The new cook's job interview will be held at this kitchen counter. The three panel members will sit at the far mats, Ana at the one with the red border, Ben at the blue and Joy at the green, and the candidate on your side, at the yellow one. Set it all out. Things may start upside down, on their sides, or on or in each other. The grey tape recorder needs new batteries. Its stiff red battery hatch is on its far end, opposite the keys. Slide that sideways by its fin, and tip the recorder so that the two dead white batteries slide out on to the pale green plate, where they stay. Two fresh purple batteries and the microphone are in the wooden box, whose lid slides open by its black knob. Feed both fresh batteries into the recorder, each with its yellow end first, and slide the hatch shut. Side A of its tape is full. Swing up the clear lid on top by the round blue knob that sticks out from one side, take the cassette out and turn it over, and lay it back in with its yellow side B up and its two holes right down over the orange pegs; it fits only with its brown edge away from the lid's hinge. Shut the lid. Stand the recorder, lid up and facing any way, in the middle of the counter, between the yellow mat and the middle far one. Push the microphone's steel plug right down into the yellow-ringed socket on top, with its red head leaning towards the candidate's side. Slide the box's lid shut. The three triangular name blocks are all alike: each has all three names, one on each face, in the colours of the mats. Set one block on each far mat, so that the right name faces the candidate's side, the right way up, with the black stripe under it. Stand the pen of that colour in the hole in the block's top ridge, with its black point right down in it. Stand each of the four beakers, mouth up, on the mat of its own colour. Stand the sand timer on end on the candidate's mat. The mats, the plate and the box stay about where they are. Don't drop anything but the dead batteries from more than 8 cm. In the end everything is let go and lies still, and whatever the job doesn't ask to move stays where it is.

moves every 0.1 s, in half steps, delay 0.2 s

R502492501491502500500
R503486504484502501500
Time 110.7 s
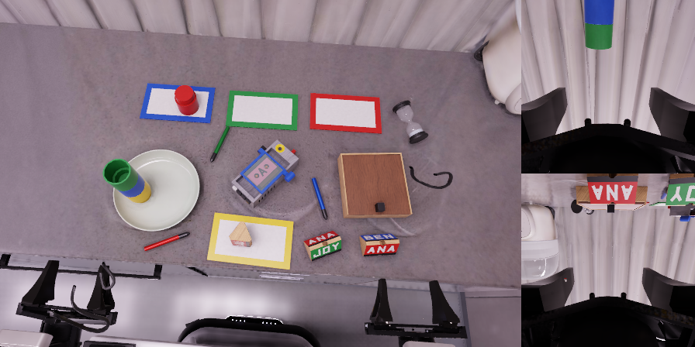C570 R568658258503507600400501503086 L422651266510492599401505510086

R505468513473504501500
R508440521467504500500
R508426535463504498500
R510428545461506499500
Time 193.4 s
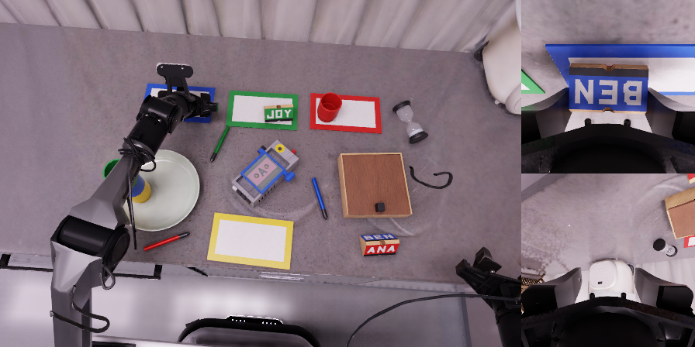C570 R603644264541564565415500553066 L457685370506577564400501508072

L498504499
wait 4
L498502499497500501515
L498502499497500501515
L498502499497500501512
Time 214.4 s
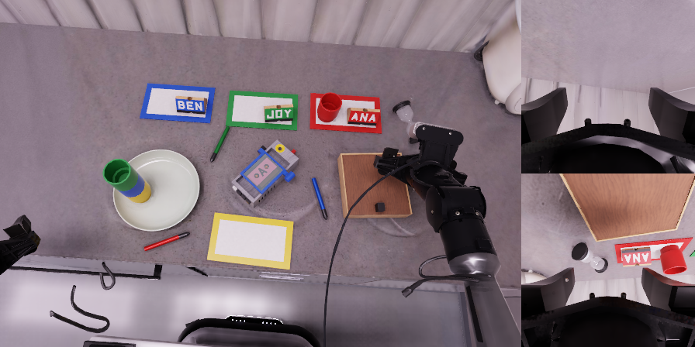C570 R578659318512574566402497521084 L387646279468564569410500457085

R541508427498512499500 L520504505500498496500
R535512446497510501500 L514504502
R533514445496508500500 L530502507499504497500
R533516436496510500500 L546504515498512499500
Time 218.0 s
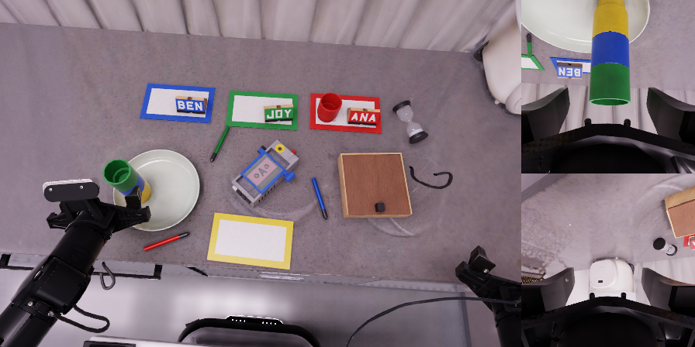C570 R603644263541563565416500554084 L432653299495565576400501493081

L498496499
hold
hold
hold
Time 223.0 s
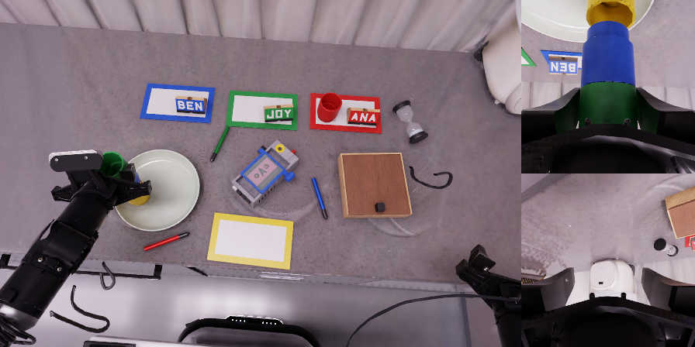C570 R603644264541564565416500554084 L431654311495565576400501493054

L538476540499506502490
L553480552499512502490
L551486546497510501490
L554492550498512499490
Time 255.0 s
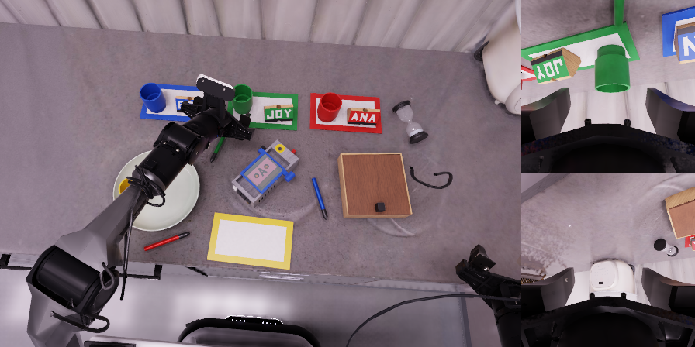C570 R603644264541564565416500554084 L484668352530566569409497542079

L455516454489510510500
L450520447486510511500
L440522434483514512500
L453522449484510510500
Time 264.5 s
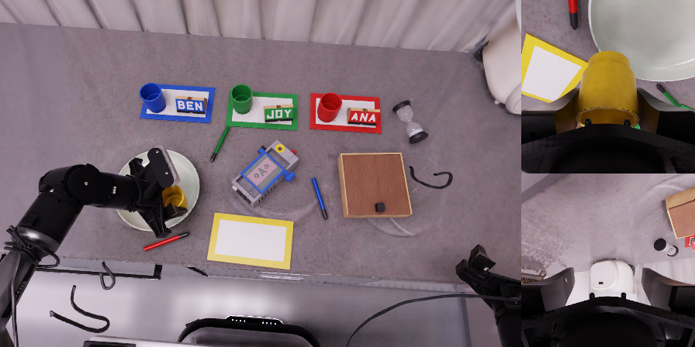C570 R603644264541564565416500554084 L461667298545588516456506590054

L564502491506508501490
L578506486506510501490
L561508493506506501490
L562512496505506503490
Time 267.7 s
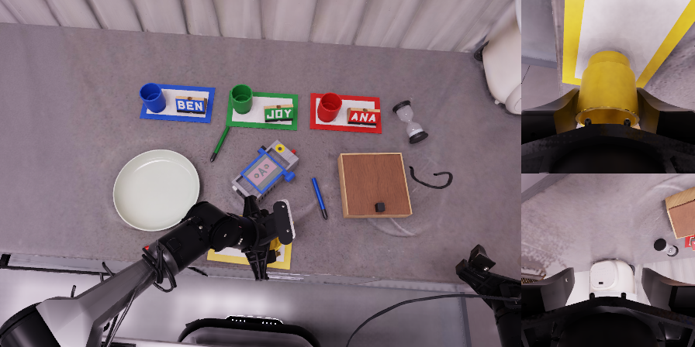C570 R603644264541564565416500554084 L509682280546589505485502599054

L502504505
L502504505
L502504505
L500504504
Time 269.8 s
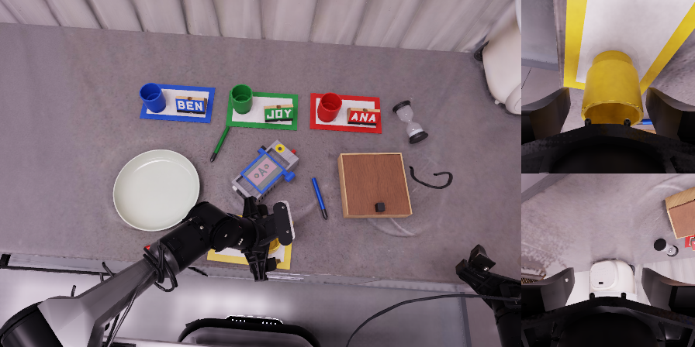C570 R603644264541564565416500554084 L508682279545589504486502599079

L467440500503498499500
L468440502503496499500
L469452514500484500500
L471462524498476499500
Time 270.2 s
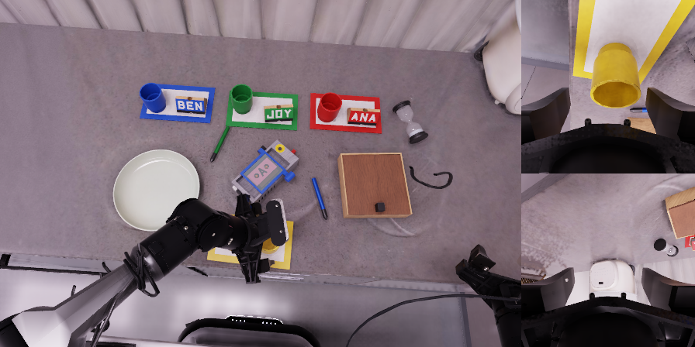C570 R603644264541564565416500554084 L504673278545589504487502599079

L464474547498464499500
L458480566500460500500
L464486556500468500500
L462490562503468499500
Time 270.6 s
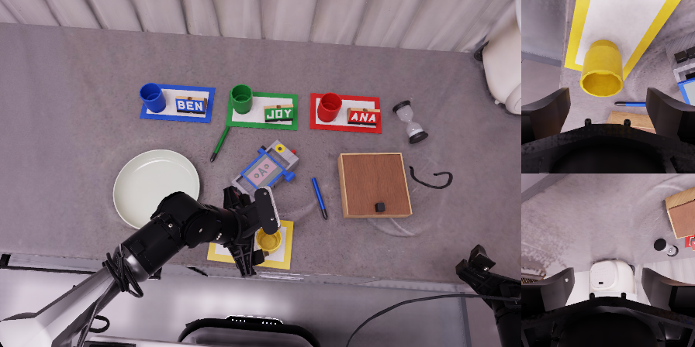C570 R603644264541564565416500554084 L500668283544589510474503596079

L459494569503468499500
L459494572503468499500
L457496581504464497500
L455500585505464498500
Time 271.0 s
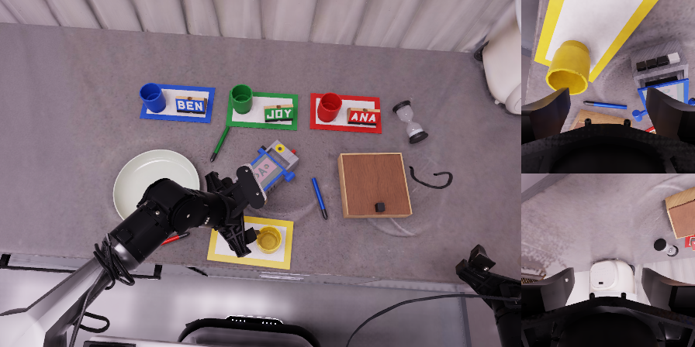C570 R603644264541564565416500554084 L494666292542589517457503590079

L456502583505464498500
L456502588508462497489
L455502590508462497489
L457500586509464495494
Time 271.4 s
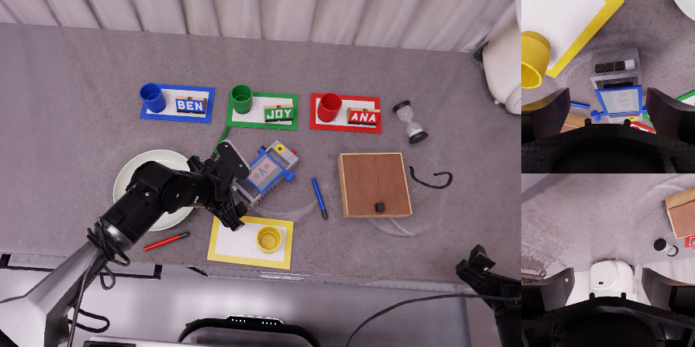C570 R603644264541564565416500554084 L487667303538589525441502581077

L458506589511462496489
L457510590511460496489
L462510586511464496495
L466518581511464496490
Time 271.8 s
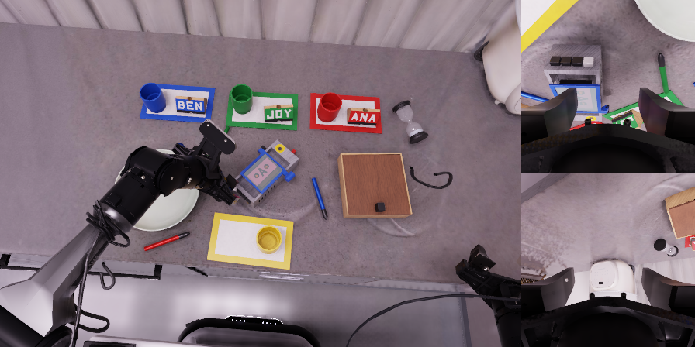C570 R603644264541564565416500554084 L481669315532589533426502567061

L471522575512466497490
L476522570512468497494
L482508551512480499500
L487504542512486499489
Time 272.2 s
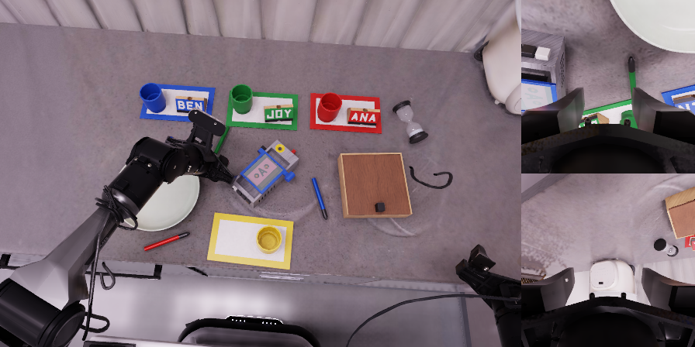C570 R603644264541564565416500554084 L476675325526588539414502551049

L489502537512488499489
L489504537512488499495
L490502535510488498500
L489498532512490499500
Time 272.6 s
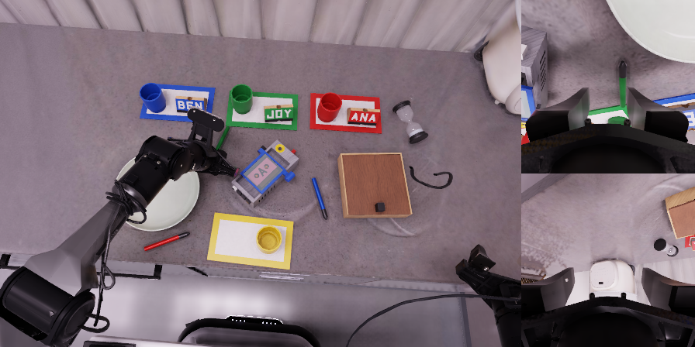C570 R603644264541564565416500554084 L475680329522588541410502544039

L492490527512494499500
L492490525511496501500
L492494521511498501500
L494496522510498502500
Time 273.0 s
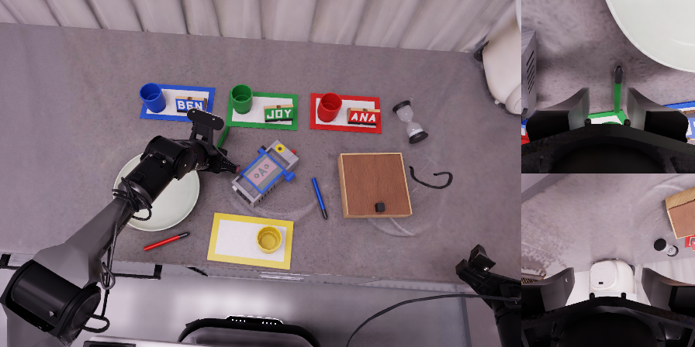C570 R603644264541564565416500554084 L475683331521588542408503539038

L492496521510498502500
L493492519508498502500
L493484519511500501500
L493478519512500499500
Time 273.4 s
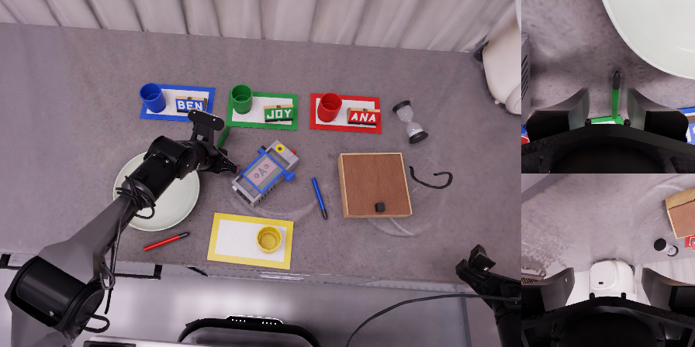C570 R603644264541564565416500554084 L474685332519589541407502537038

L494478517512500499500
L494478517512500499500
L494478517511500501500
L494480513511500501500
L496482509506500501500
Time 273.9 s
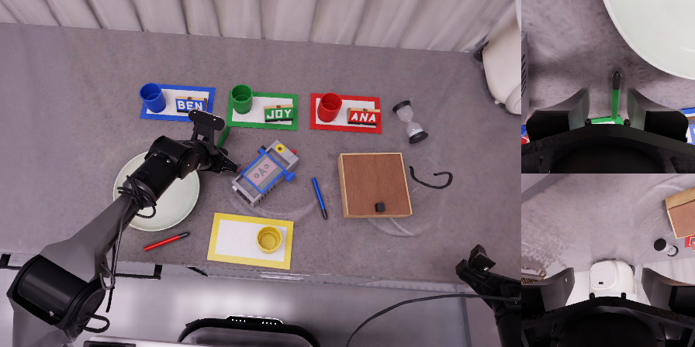C570 R603644264541564565416500554084 L474685332519589542407502537038

L497486505
L497494501
L499496502
hold
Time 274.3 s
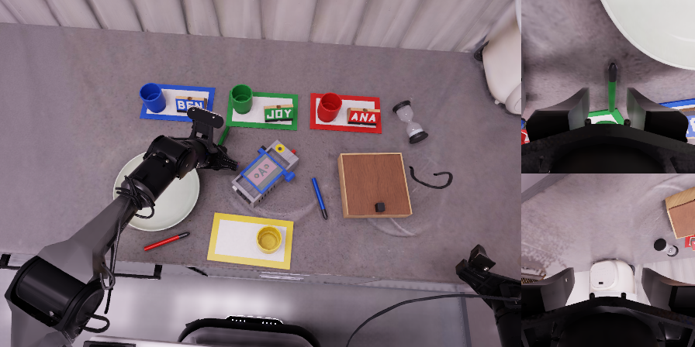C570 R603644264541564565416500554084 L474684334519587545407501538038

hold
hold
hold
hold
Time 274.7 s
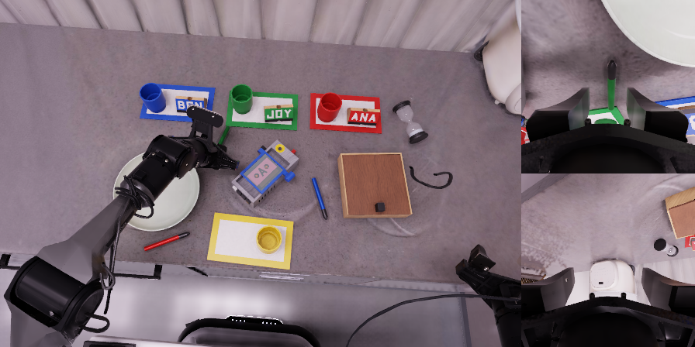C570 R603644264541564565416500554084 L474683334519587546407501538038

hold
L500510504500500500500
L503518512503500499500
L507526519
L509536522
L508540520500500500495
L508538517500500500495
L506526512
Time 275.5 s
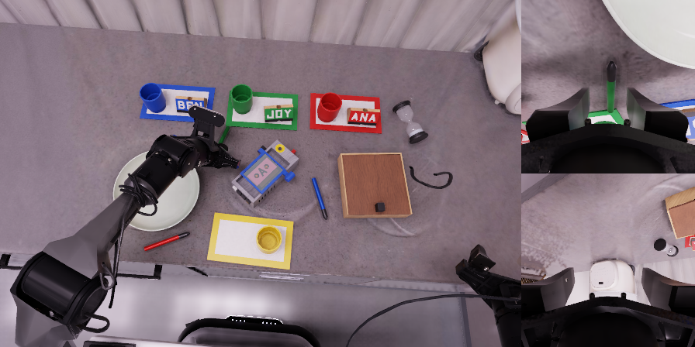C570 R603644264541564565416500554084 L475686336519587546407501537037

L505514509
L504506506
L502504505
L502504505
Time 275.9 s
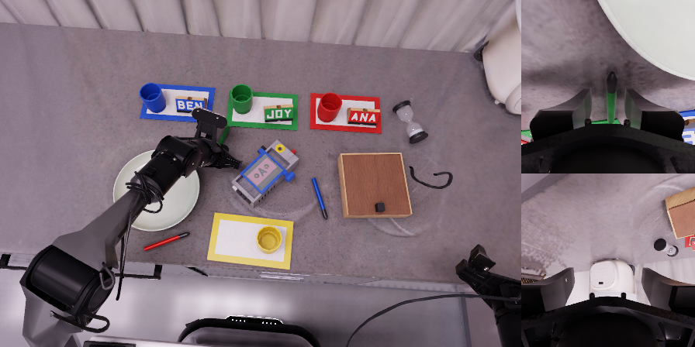C570 R603644264541564565416500554084 L475690337519587545407500538034

L502504505
L503504504500500500466
L501504503500500500466
L500502500500500500481
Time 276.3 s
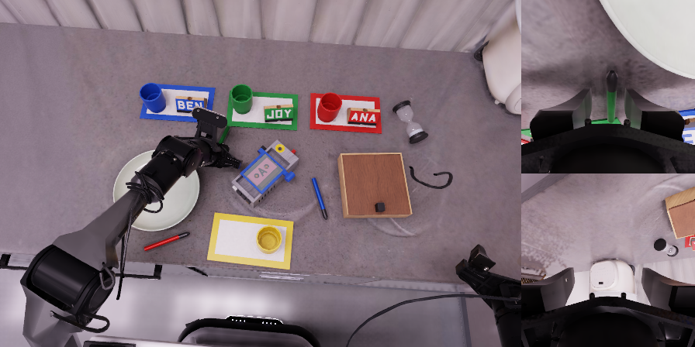C570 R603644264541564565416500554084 L475690338519587546407501538027

L500502500500500500492
L500500500500500500492
L500500500500500500492
L498488495497500501492
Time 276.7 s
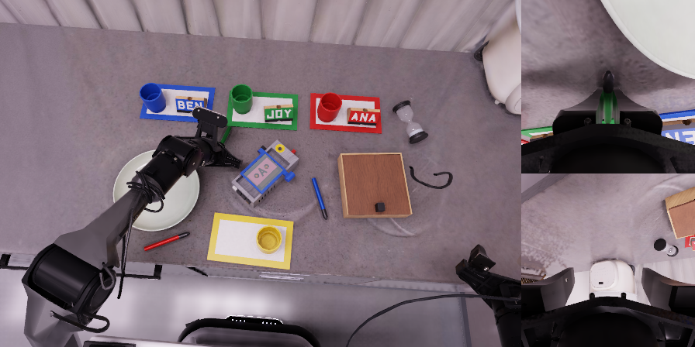C570 R603644264541564565416500554084 L475690338519587546407501537009

L497474492495500502492
L498462495497500501492
L498456499
L499466497
L499474497
L498484495
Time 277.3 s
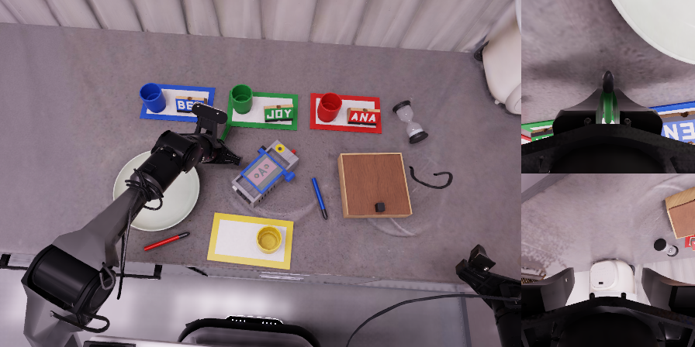C570 R603644264541564565416500554084 L475687338519587545407500537009

L498486495
L498488495
L500488496
L500488496
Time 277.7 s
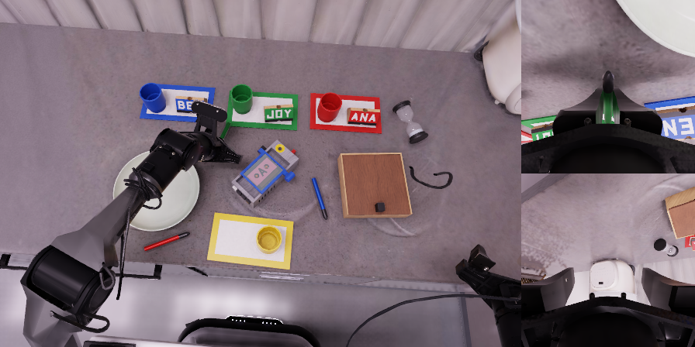C570 R603644264541564565416500554084 L475686338518587545407500537009

L501492498
L501496498
hold
hold
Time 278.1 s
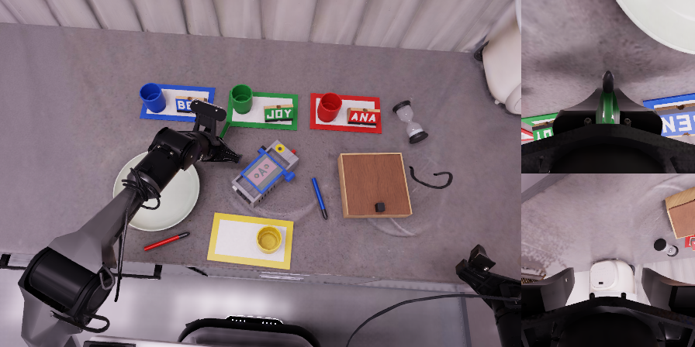C570 R603644264541564565416500554084 L475684338518587545407500537009

hold
R482498509500492504500 L512488503512502493492
R467498518500486509500 L523478508522502486492
R445494532503476512500 L535462506532504480492
R428488544506468516500 L543452498536506475492
R440488538505472513500 L541460493530506479492
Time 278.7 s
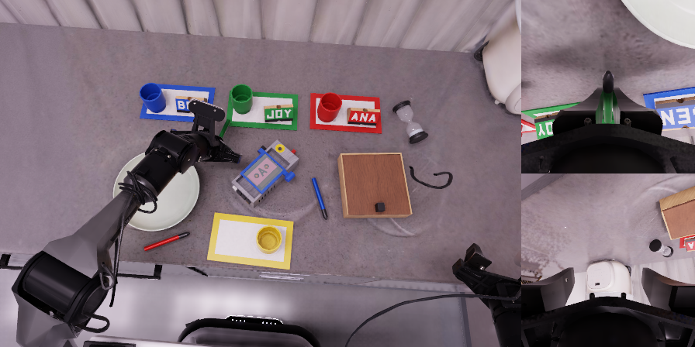C570 R601645265538564567414498551084 L476682339522584551407501537010

R437488539504472515500 L541456488530506479492
R431488543504470515500 L541454484533506478492
R432488541502470514500 L540456486532506480492
R427486543504468515500 L541452484533506476492
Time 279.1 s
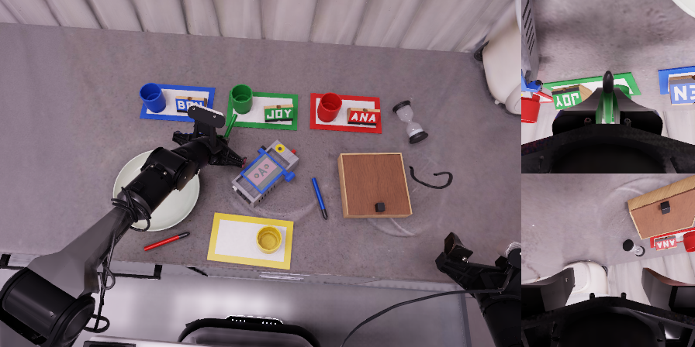C570 R591643271522565573408490537084 L481675337531572562409505541010

R421484545503466517500 L542450482534508474492
R425484542504468515500 L539452483533508478492
R422484543505468518500 L540452481533508476492
R418484543505466518500 L540450477536510475492
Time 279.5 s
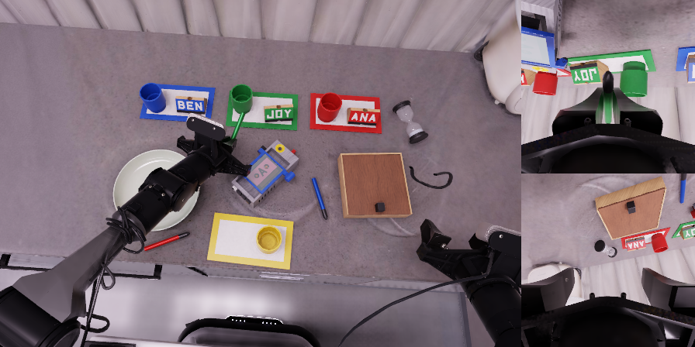C570 R581642278506564576404483521084 L486668333540558571411508544010

R419482539505466518500 L537452478533508476492
R417480540505466518491 L538450476534510474492
R412482540505464518491 L539448474535510472492
R412478536505466518495 L537450473534510474492
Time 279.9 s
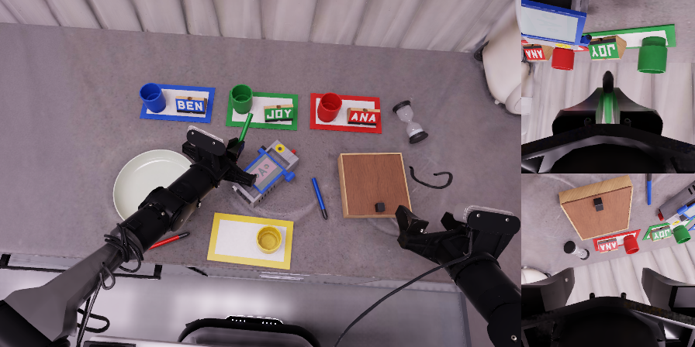C570 R571641285490563577403477507084 L490663329548545576413510549010

R410478537506466520491 L537452469533510473492
R408476536506464520491 L535454468532510475492
R409474534506464520500 L533456467531510477492
R405470532506464520492 L530464470527510480492
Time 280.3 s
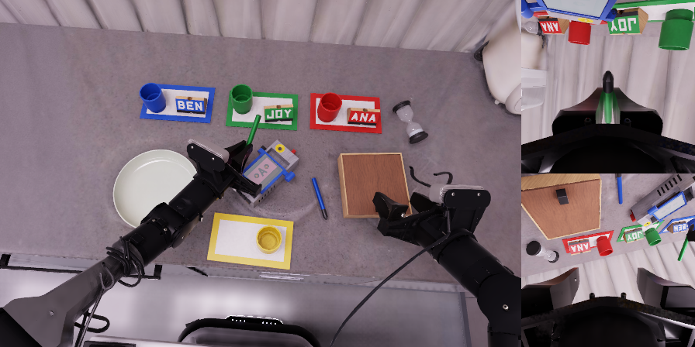C570 R559640293471561574406469489070 L495656324556526579417512555010

R401470531508462521492 L526470473525508481492
R399470525507462523495 L525474476521508483492
R398468525507460523491 L522482482517508488492
R395464521507460523491 L518490486513506491492
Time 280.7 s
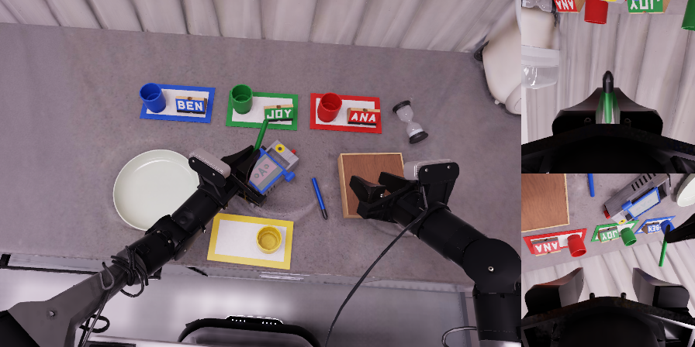C570 R547639301456556570411463474060 L499652320561513578421513560010

R397462517507460523495 L514498489511504492492
R396462515507458523490 L513500491508504493492
R397462511506460525491 L512500494507504494492
R404460506507462523495 L511502496506502496492
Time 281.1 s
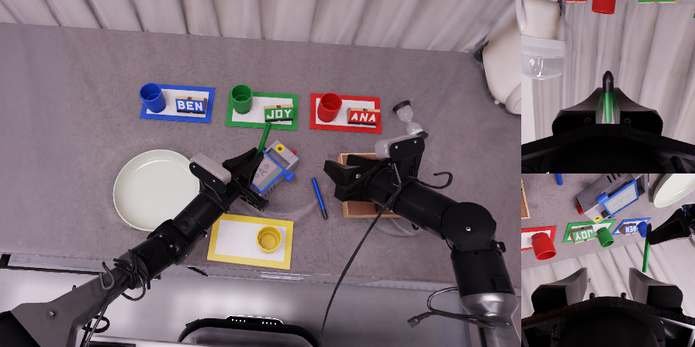C570 R535639309442552562419457460049 L501650318563508577423513562010

R426458492508468521500 L510502498506502496492
R435458487506472520492 L510502498506502496492
R438456482506472520493 L507502499506502496492
R441456481506474520500 L504500500
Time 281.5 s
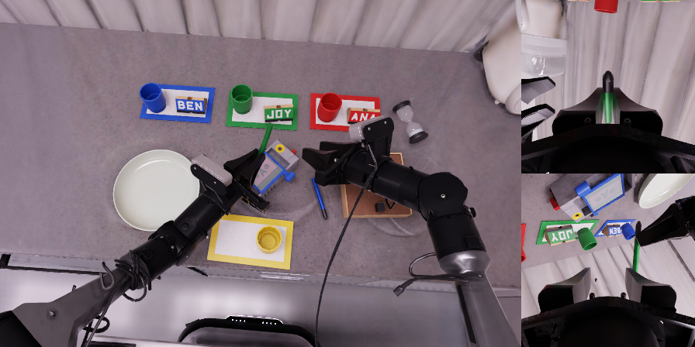C570 R525641316432548555427454450041 L501650317564507577423513563010

R445454476507474519500
R448450473507476519500
R457446469507478519500
R458446467505480518500
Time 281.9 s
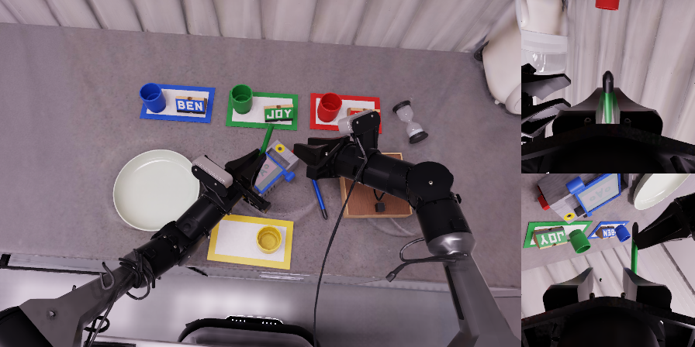C570 R521644319428547551431452447036 L502650317564504577423513563010

R460448468505480518500
R458448467505480518500
R458448467505480518500
R462444464506480516500
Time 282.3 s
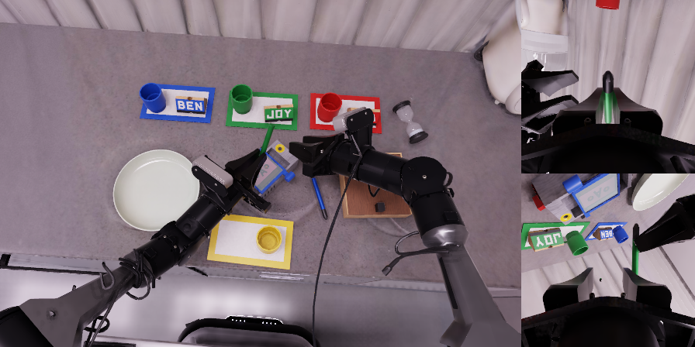C570 R519645320426546550432451446036 L502650317564504577424513563010

R467440462506482516500
R468438460506482516500
R469436459506482516500
R469438459506482516500
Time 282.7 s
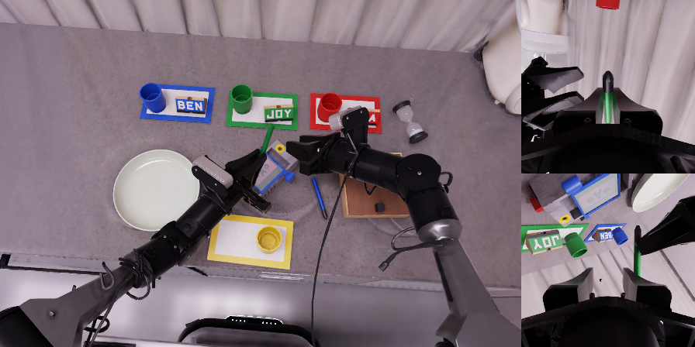C570 R518646321426546549433450445036 L502650317564504577424513563010

R470438457506484516500
R474444461507486514500
R480456468506488510500
R486474478502490505500
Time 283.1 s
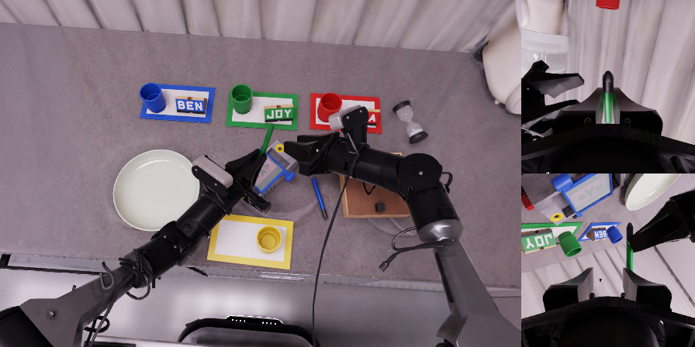C570 R516643320423543547436448443036 L502650317564504577424513563010

R493492488499494502500
R498500495
hold
hold
